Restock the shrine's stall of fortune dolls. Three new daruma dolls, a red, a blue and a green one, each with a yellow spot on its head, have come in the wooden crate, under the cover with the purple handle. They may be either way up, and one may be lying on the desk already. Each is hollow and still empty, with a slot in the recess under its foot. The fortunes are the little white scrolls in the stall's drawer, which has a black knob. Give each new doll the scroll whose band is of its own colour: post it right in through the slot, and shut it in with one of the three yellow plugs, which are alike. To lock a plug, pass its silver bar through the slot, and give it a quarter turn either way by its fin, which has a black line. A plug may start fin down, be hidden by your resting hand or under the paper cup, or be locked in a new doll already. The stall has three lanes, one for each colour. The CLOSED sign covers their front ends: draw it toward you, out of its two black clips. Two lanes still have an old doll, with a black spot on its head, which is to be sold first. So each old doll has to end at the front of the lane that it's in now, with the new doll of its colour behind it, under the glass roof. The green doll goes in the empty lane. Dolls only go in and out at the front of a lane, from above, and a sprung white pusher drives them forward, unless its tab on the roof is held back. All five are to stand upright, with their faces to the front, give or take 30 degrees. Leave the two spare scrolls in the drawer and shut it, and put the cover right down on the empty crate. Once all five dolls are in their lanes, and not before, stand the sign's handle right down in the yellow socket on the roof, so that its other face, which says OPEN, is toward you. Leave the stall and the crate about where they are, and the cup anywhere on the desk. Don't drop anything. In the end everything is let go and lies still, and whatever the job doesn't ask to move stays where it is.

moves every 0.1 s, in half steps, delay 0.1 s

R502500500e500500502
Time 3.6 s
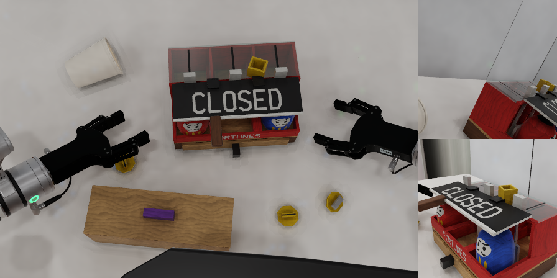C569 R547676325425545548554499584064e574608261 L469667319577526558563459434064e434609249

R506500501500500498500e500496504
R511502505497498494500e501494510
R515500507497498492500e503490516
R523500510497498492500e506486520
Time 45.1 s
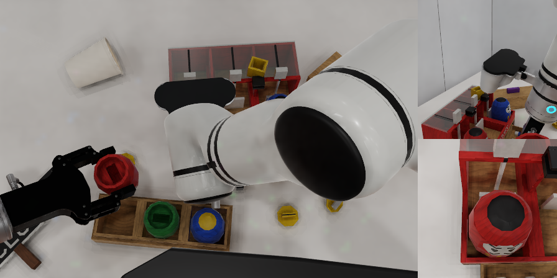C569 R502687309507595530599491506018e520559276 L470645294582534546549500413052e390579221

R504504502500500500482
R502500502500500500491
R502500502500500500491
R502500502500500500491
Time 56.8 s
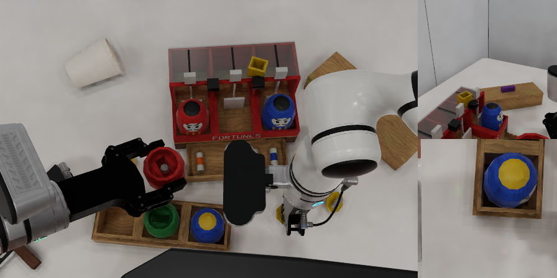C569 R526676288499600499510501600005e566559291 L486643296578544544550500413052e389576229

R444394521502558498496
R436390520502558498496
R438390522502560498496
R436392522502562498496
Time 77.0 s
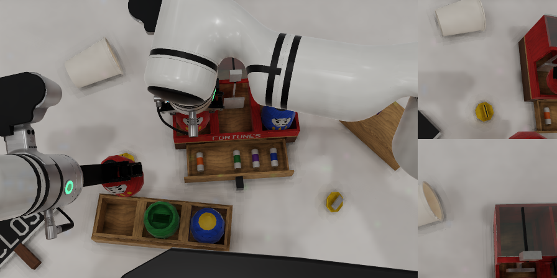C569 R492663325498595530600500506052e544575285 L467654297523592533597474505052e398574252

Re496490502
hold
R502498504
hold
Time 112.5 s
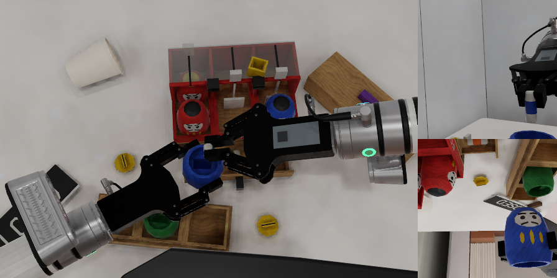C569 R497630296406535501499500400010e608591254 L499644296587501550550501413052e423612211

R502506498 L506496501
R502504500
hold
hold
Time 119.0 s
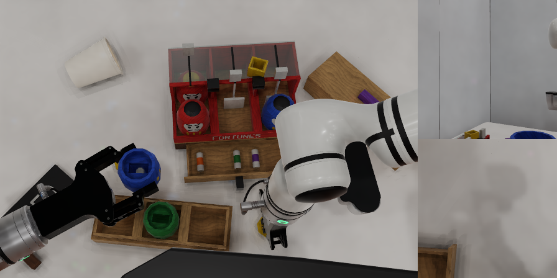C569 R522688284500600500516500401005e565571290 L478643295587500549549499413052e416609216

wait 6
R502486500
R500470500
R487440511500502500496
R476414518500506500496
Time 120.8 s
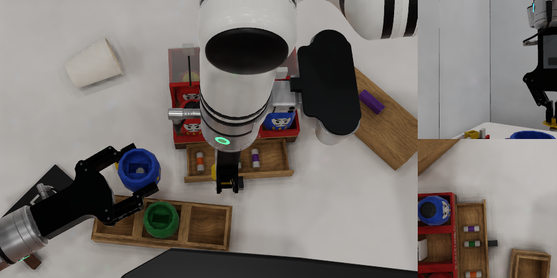C569 R501636294500600500501500400005e554543290 L478643295587500549549499413052e416609216

R475456514 L522500504
R492504503 L547500506
R502524498 L583500507
R500522500 L607502508
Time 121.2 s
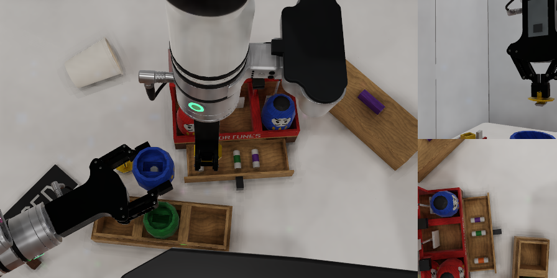C569 R498632296500600500498500400005e551539289 L487644296587500549549500413052e419610215

R500516500 L587498508
R498512498 L553496509
R500506498 L523500506
L508500501
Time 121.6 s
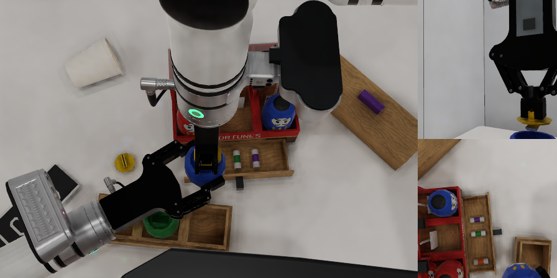C569 R498634296500600500498500400005e550541289 L500643297587500549549500413052e425613213

hold
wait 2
R500506502502500498496
R500508504
R498510500500500496496
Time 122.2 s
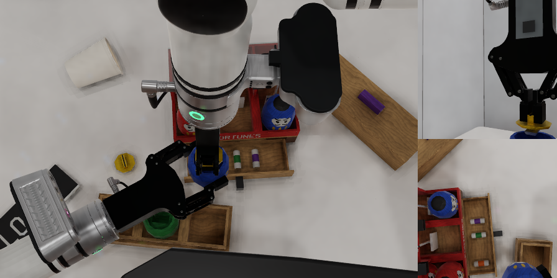C569 R499635296501600500498500400006e550541289 L500643297587500549549500413052e425613213

R498512500
R500514498
R500510500500498498496
R500510500
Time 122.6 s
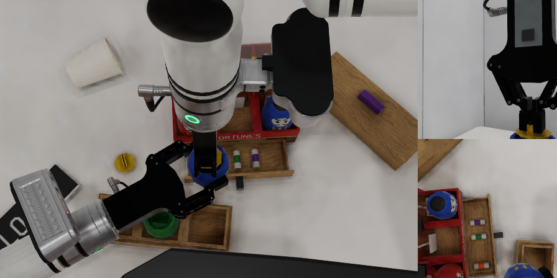C569 R498638296502600500498500400006e548543289 L500643297587500549549499413052e425613213

R500512500
R500512500
R500510500
R500510500
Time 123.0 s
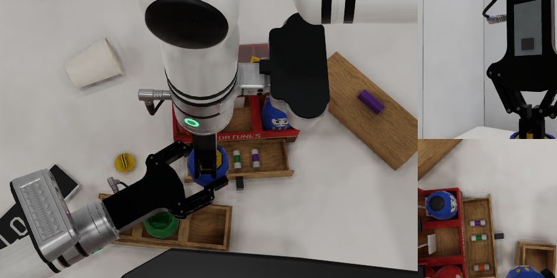C569 R499640296503600500499500400006e548544289 L500643297587500549549499413052e425613213

R500512498
R498512498
R498510498
R500508500
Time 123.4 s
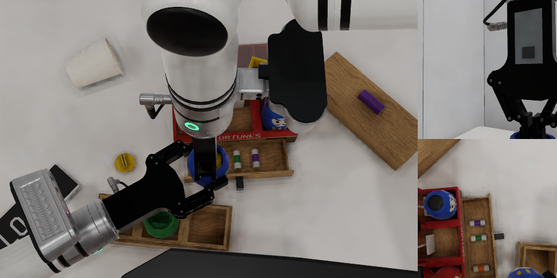C569 R498642296503600500499500400006e547545289 L500644297587500549549499413052e425613213

R500506500
hold
R500500500 L502496498
L502496498
L502496500
hold
R500500500500478500496
R500500500500456500496
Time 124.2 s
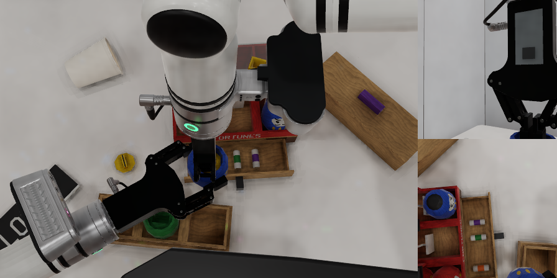C569 R498642296502600500506500400006e547545289 L500644297587500550550499413052e425613213

R500500500498430500496
R500498498498410500496
R502498500498402498496
R500498500498398498496
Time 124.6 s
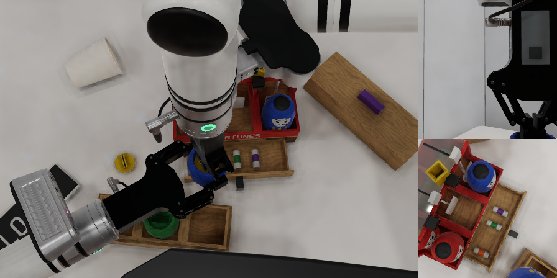C569 R498641296503600501566499425006e548546290 L500644297587500549549499413052e425613213

R498500500496402500496
R498500500496404500496
R500500500498424500496
R498498500500442500496
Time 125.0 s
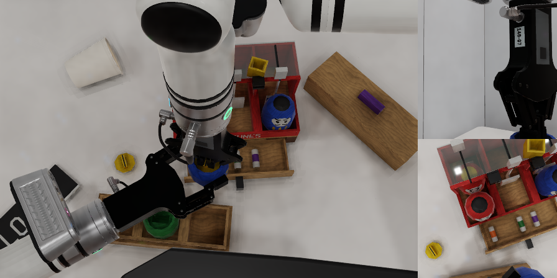C569 R498641296503600500600497491006e547548290 L500643297587500549549499413052e425613213

R498498500500470500496
hold
hold
hold
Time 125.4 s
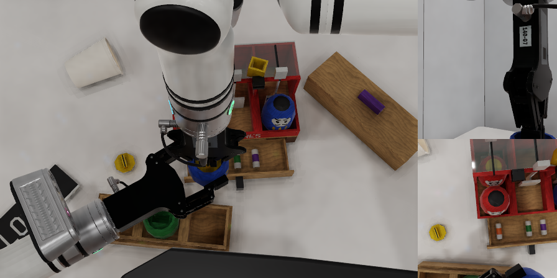C569 R499641296503600500600497499006e547548290 L500643297587500549549499413052e425613213

R500500500
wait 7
R500500500500500500514
R500500500500500500509
R500500500500500500506
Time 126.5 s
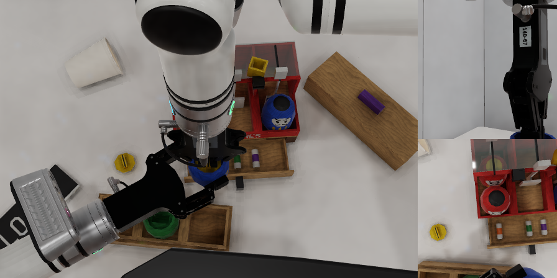C569 R498641296503600500600497499014e547548290 L500643297587499549549499413052e425613213

hold
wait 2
R500484500 L498502500486502495490
R500466500 L498500500469502489490
R504448502501478506540 L496498500442502479490
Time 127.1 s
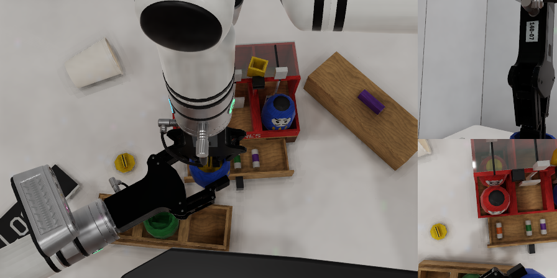C569 R498638296503600500600497499014e550546290 L500643297588501548548486413052e423612214

R508438501501454512540 L496498500419504471490
R518442502506432518538 L492498503415502472490
R522450504508416523519 L492498505413502474490
R525456508512414525508 L492498503413500476490
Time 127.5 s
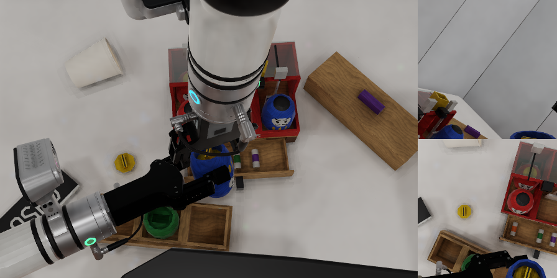C569 R500626295489599501586509550062e561542290 L501642296590510542534425444052e414607217

R527462508516416525500 L492498505414496478490
R527472506520418524500 L492498503412494478490
R526480504524420524500 L490496505412492480490
R526492504530420523500 L493496507412488482490
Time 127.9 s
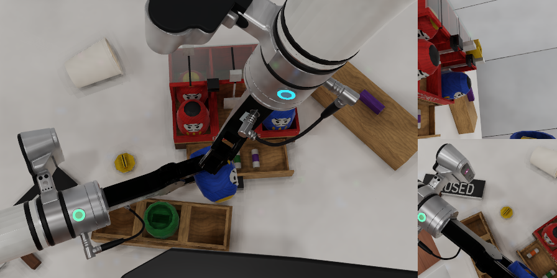C569 R503619295469595502533509594063e581544288 L501642296592519535517402509052e404599225

R526500504532420523500 L493496507412488482490
R528508501536422523500 L493494507414486484490
R526514502538426523500 L493492509414484486490
R526522500540432520500 L495492507419482489490
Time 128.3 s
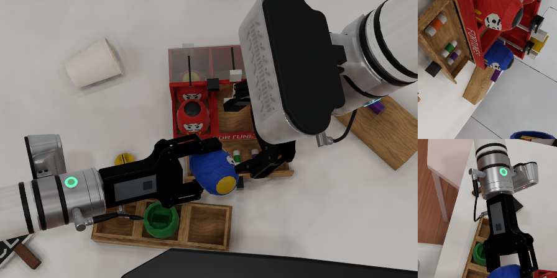C569 R507619295451587503470480593063e598552280 L501641295592528528499431572052e398589236

R524522500540438520500 L495494509423482491490
R518518498527460514500 L495494509447488495490e495466531
R512514497513480509500 L495494511472492499490e497482516
R502504500507490505500 L498500500490496499490
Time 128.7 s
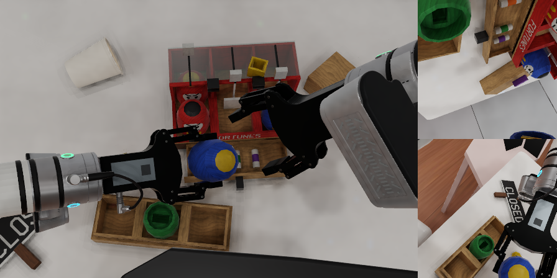C569 R511623295441581504444456570063e608561272 L500640296591535524488468594052e396581243

R500504498
L496500502
hold
hold
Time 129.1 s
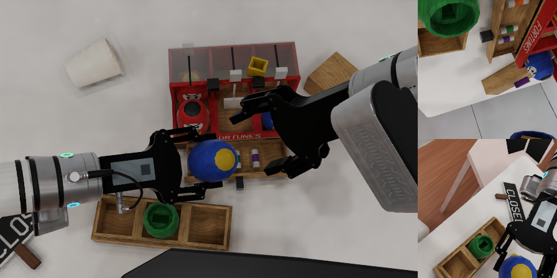C569 R511623295440580503444455570063e609563271 L500640296591535524487468594052e396581243

R492508497
R486516495
R471528493
R459536492500496502500
R461532491
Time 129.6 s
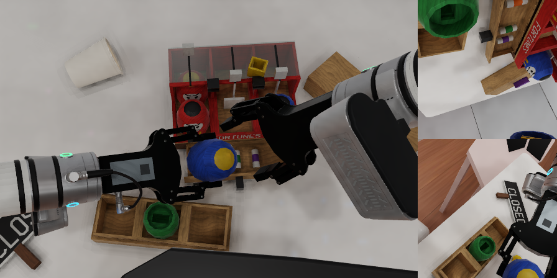C569 R506629294440580503444456570063e606566273 L500640296591535524487468594052e396581243

R470528499
R476524500
R478522500
R484516499
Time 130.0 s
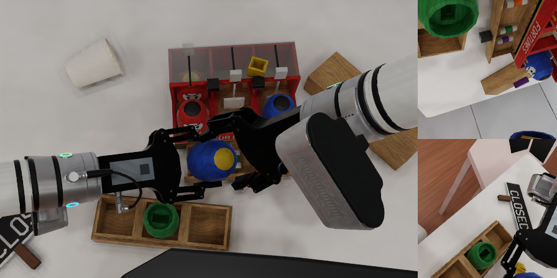C569 R501635294440580502444455570063e603570275 L500640296591535524487468594052e396581243

R490508501
R494504501500500500460
R498502500500500500460
R500500500500500500460
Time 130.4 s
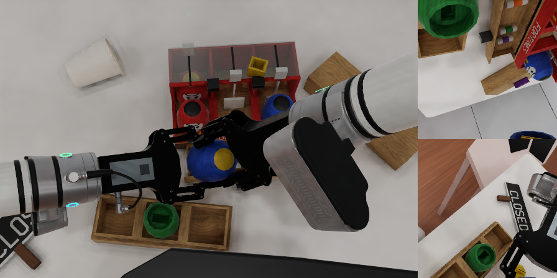C569 R500636294440580503444455570052e601571276 L500640296591535524487468594052e396581243

R500500500500500500460
R500500500500500500460
hold
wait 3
L502500502500500500514
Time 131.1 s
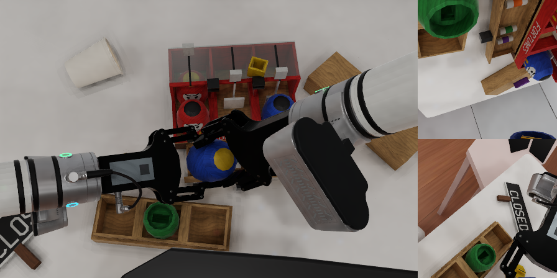C569 R500636294439580503444455570052e601571276 L500640296591535524487468594052e396581243

L502500502500500500513
L500500500500500500511
hold
hold
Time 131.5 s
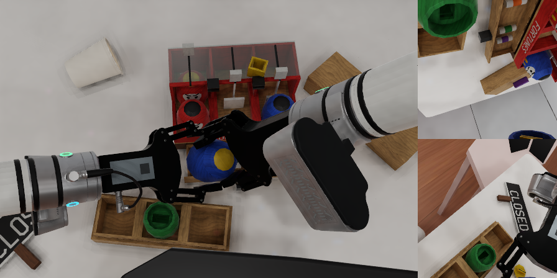C569 R500636294440580503444455570052e601571276 L500640297591535524487468594063e396580243

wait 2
L486496495
L471490493
R522500502502500496490 L453484490502500502500
R542500502501500492490 L443480487506502503500
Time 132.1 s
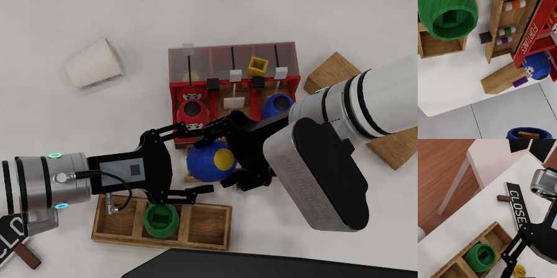C569 R501635294440580503443455569052e603570275 L495638295591535524488467594063e394580240

R583502509501502486490 L476498502539502512493
R615502510500502482490 L514514517570504520493
R634504512502502478490 L538524519575504525500
R634504512502502478490 L544526524575502529500
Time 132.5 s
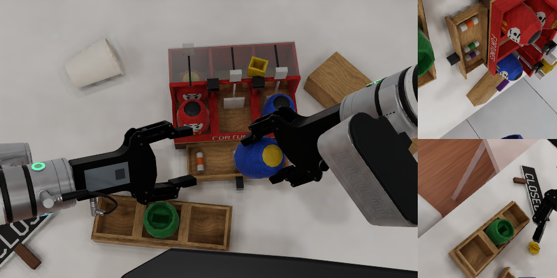C569 R521635296450586504438461568052e610563269 L494640298586535537499429570057e394583233

R623504511500502480490 L547522526571504534500
R615504510498504480490 L547524526566502540500
R583502507499504486490 L547522528560504547500
R553500503501502492490 L547518530557504551500
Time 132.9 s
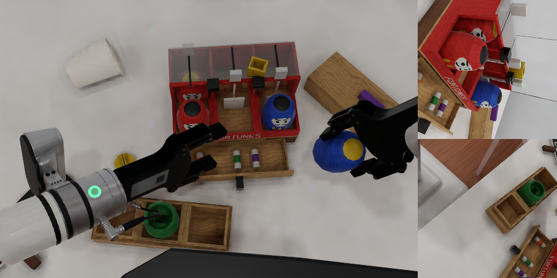C569 R543636297461592504434469568052e617556261 L503647303576539551528408528057e401591235

R524500500 L546510540552508560500
R510500499 L546508540544512564500e580436698
L545502548539516573500e628422691
L554504541531520576500
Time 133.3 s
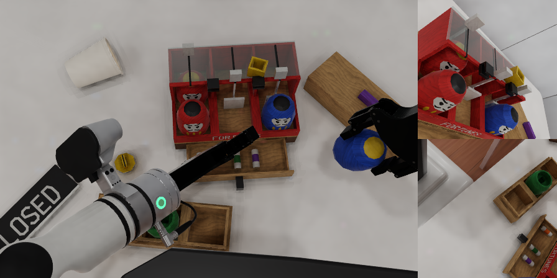C569 R546636298462592505434469569052e618554259 L510652311557555562571430497057e417582262

L560512525517528579500
L556520521508532584500
L553518527503532578500
L553520525499532572500e692394491
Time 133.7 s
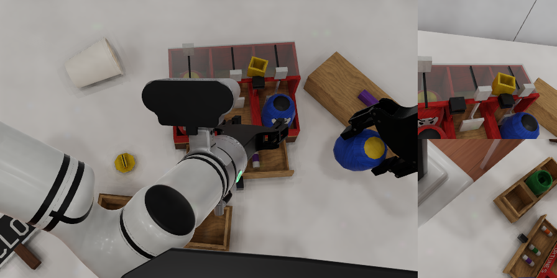C569 R546636298462592505434469569052e618554259 L519657317529577557595483474057e450565281

L542524524498518540500e623450479
L536522523499506508500
L507522509
L502508500
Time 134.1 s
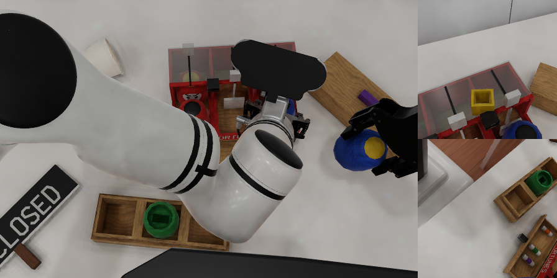C569 R546636298462592505434469568052e618554259 L524661322519582554594500466057e469557279

L500504498
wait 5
L500504502
L502506504
L503508506
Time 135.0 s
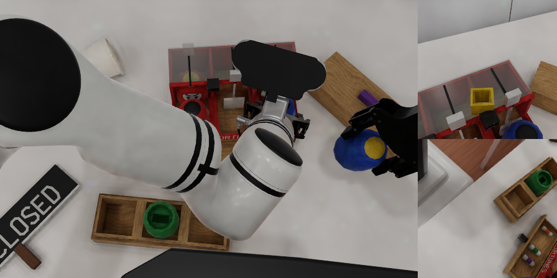C569 R546636298462592505434469569052e618554259 L525662322519582554594500466057e470558279

L503510506500502500500
L503510508
L502506504
L502508504
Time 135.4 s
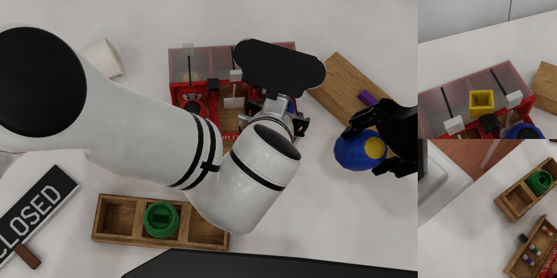C569 R546636298462592505434469569052e618554259 L525664324520582554594500465057e470559279

L503510506500502500500
L503510508
L502508504
L502508504
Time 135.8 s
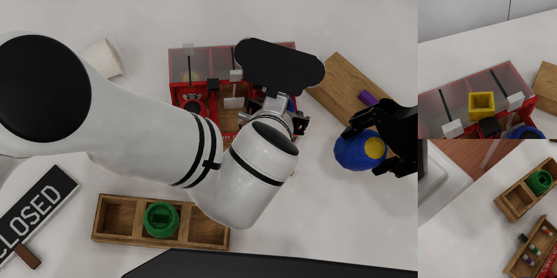C569 R546636298462592505434469569052e618554259 L525666325520582554593500465057e470561279

L503510506
L503512506
L502508502
L502508502
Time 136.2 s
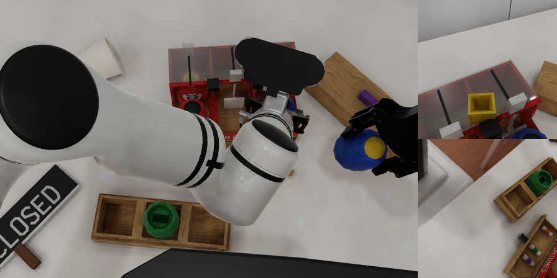C569 R546636298462592505434469569052e618554259 L526668326520582554593500464057e471563278

L503510506
L503512506
L502508504
L502508504
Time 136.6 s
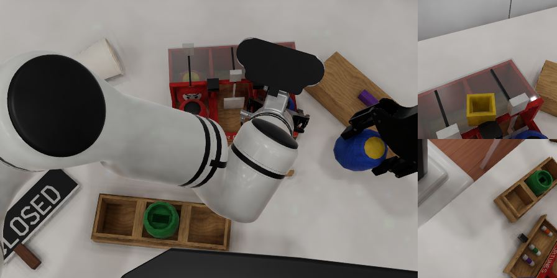C569 R546636298462592505434469569052e618554259 L526669327520582554593500464057e471564278

L503510506
L502512504
L502508504
L502506502
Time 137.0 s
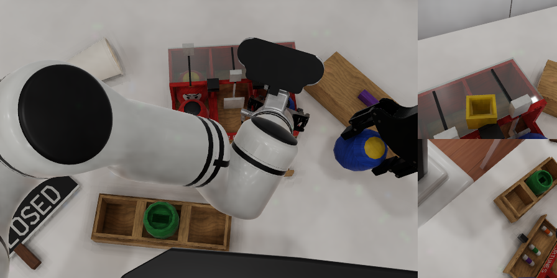C569 R546636298462592505434469569052e618554259 L527671329520582554593500464057e472566277

L502504502
hold
hold
hold
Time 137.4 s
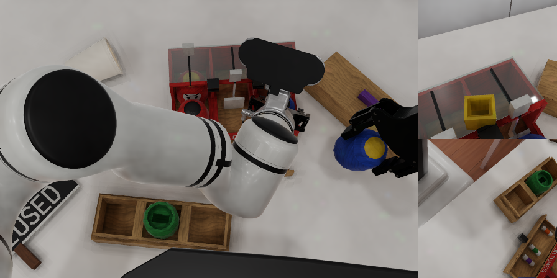C569 R546636298462592505434469569052e618554259 L527672329520582554593500464057e472567277

hold
L500500500500500500460
L500500500500500500460
L500500500500500500460
L500500500500500500460
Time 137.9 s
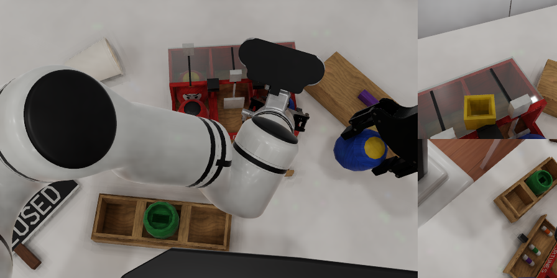C569 R546636298462592505434469569051e618554259 L527672329520582554593500464052e472567277

L500500500500500500460
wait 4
L500492500506498499490
L502486502512496501490
L504476502512498503490
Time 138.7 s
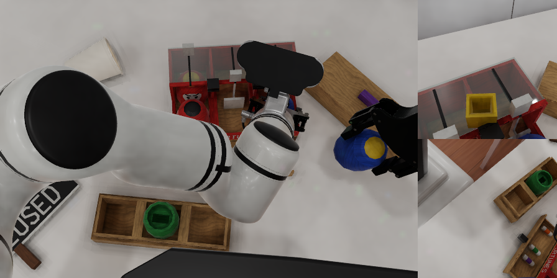C569 R546636298462592505434469569051e618554260 L527671329519580557594501467052e473566277

L506468499510500501490
R495506507494518499490 L506462497
R491512513490534497490 L504462496
R478520524488558495490 L498460480
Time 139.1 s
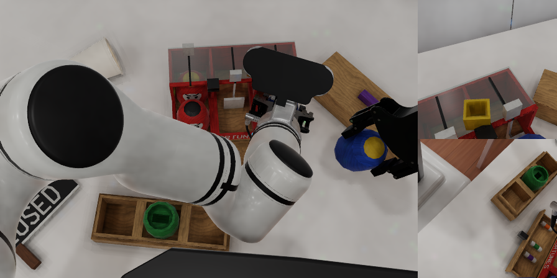C569 R546637299464593506444474579051e616555262 L528665327519578560594503466052e472563278

R469528533483582493490 L494458460502500496490
R459528538488584495490 L456454460504502474490
R459528538490584497490 L415448472504502455490
R459530534490584501490 L386448478502502452490e297502518
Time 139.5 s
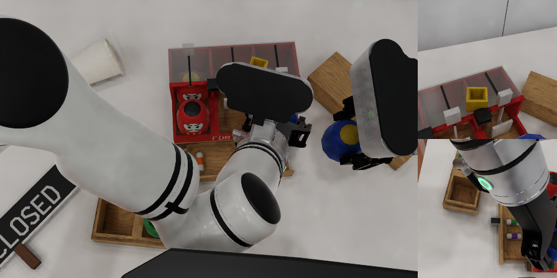C569 R541644306476596514509487599051e608557272 L519657317533573560593487465052e457559279

R461530536492588503490 L390444478501502448490e279514480
R463532533494588503490 L396450479500502454490
R461532534496588504490 L396456481498502458490
R459534532501588508490 L421472487497500472490
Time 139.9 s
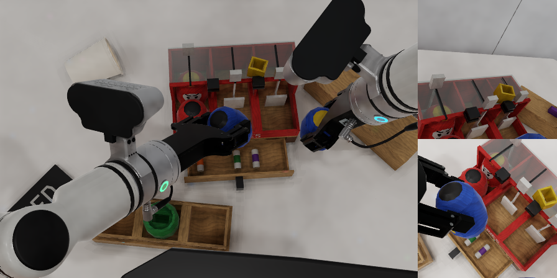C569 R535651314487596523573494568051e596564281 L501646311560556557580453463052e420561274

R461534530503588508490 L439488493499500486490
R465534529503576510490 L476490498501500492490
R465534529505568510490 L484500501
R479536530503540506490
